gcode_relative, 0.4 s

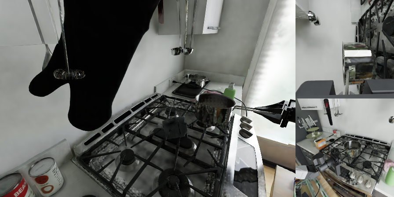R 399 -70 227, 97 -24 -6, -6 2 -100, 10. Camera 504 547 508, 51 -74 -43, -83 -56 -2

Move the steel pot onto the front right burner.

G91 G1 X14.5 Y-51.2 Z-2.4 A0.1 B0.3 C-1.5 S0.0
